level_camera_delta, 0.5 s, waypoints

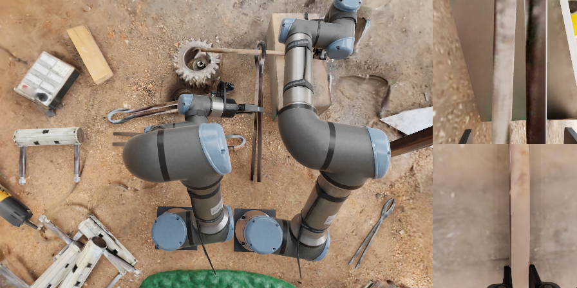R 384 1086 595, 0 100 -1, 5 1 100, 18. L 161 1150 382, 90 43 6, 43 -88 -22, 82. Camera 1245, 0 98 21, 100 0 0

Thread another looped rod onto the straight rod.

R500499500500500500482 L450490490507506509500
